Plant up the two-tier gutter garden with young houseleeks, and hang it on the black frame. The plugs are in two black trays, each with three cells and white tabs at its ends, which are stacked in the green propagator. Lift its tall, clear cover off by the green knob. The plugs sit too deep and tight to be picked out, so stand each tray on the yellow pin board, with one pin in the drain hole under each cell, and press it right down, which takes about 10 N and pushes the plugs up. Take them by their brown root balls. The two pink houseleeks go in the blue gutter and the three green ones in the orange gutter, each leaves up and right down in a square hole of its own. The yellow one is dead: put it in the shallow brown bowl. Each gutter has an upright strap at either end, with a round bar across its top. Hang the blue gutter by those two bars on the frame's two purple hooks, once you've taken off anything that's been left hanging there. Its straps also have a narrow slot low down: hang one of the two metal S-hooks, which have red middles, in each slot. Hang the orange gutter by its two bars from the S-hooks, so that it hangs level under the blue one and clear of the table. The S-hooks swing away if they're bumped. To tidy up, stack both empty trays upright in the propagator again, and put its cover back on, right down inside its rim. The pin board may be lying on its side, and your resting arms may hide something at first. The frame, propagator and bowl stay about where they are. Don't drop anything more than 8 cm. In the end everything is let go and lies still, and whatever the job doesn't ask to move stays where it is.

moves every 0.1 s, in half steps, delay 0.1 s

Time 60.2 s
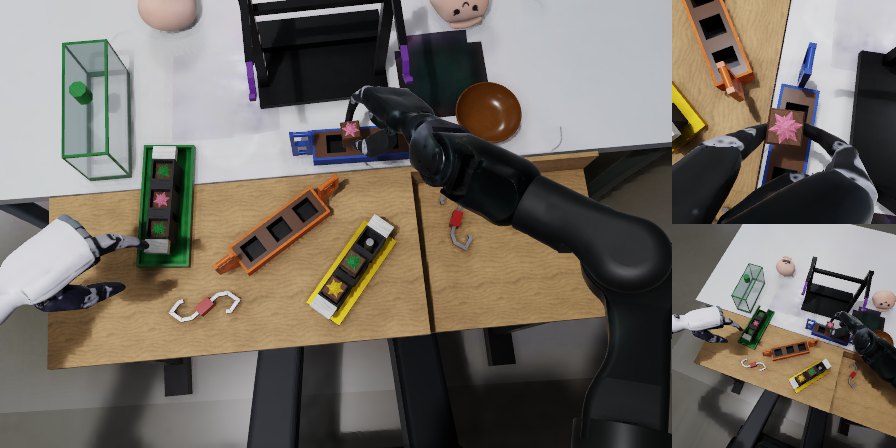C577 R504728341450586490474496596026e575669284 L437700285559580497553464577051e379680207

R470524505
R480520501
R488522499500502500490e476494503
R494524498e478490503
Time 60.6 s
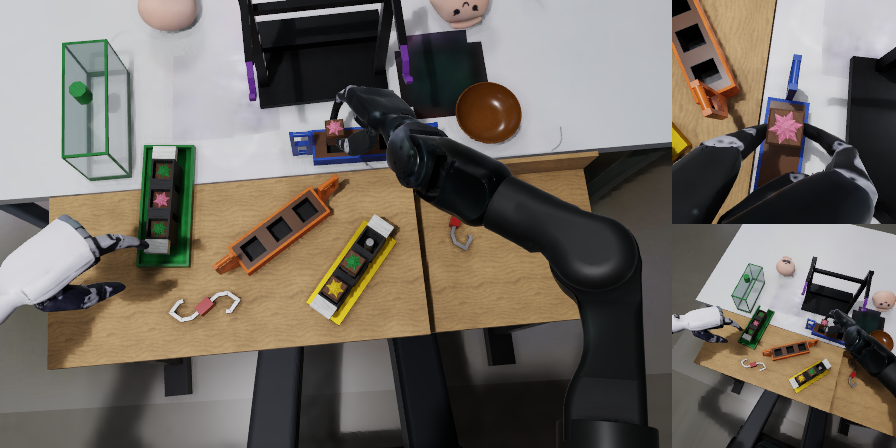C577 R498732343449586493478495597026e568671284 L437700285559580497553464577051e379680207

R490508504
R486498505
R492508502
R494512500e482492501
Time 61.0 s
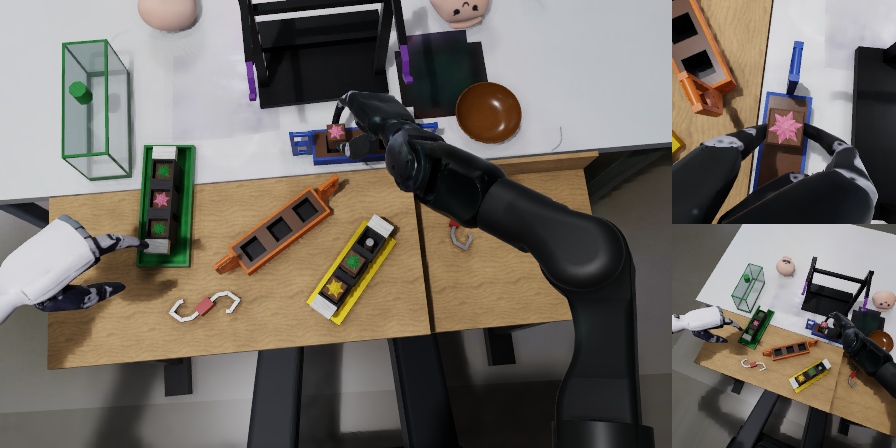C577 R499736344450586493480496598026e565670285 L437700285559580497553464577051e379680207

R494512498e480486503
R490496502
R486486505
R492492504
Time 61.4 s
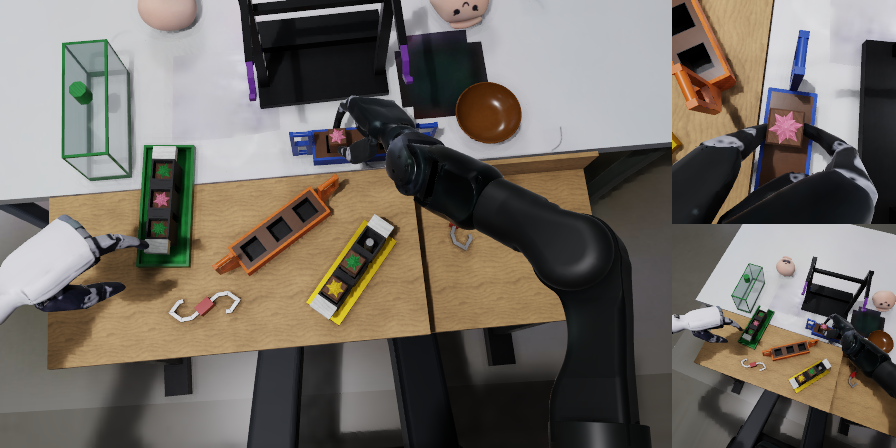C577 R499739343450586493479496598026e563670285 L437700285559580497553464577051e379680207

R494496502
R496498500
hold
hold
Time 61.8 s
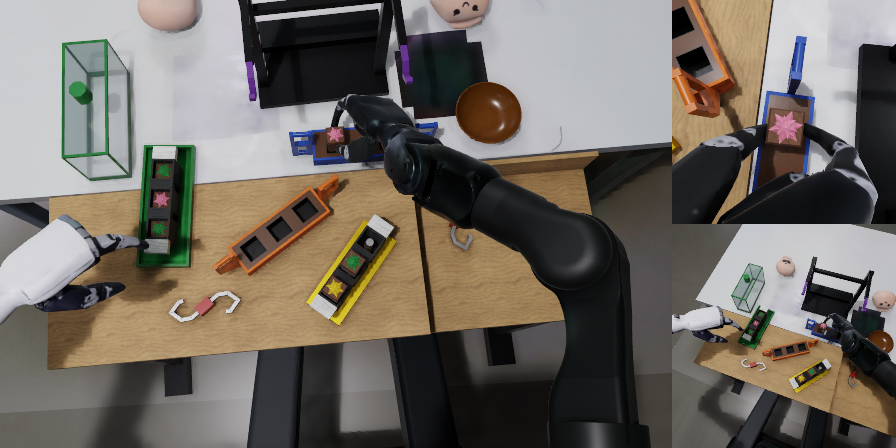C577 R499739343450586493479496598026e562669285 L437700285559580497553464577051e379680207

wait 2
R502504502
R504510502
R504512500
R502512498
